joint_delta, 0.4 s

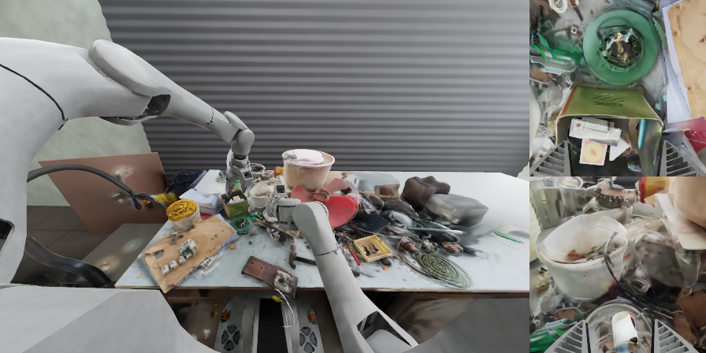R joints -78 4 -23 -120 27 -69 -42, 371 -19 117, 81 7 -58, 9 -100 0, 53. L joints -32 17 140 -73 -15 -8 -58, 409 180 167, 27 19 -94, -58 82 0, 77. Base. Camera -235 25 598, 89 1 -46, 2 -100 1

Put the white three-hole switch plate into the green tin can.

R500500500500500500500501 L452563522361483555520499 B500500500
